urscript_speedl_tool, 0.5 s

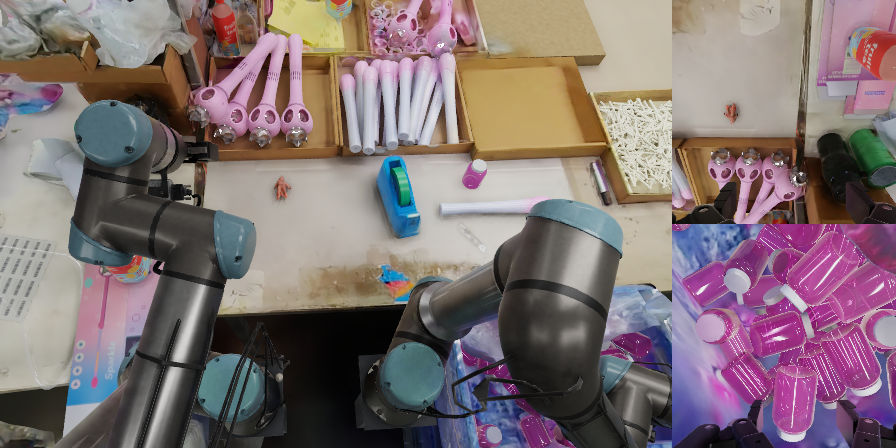R 692 1085 99, 25 96 12, 32 -20 92, 65. L -256 717 476, -5 88 48, -100 -2 -7, 88. Camera 1146, 3 90 44, 100 -3 0

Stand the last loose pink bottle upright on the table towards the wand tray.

speedl(in_tool([0.002, 0.002, 0.053, 0.02, -0.02, 0.10]), a=5) # right
rq_move(69) # right
speedl(in_tool([0.000, 0.000, 0.000, 0.00, 0.00, 0.00]), a=5) # left
rq_move(0) # left
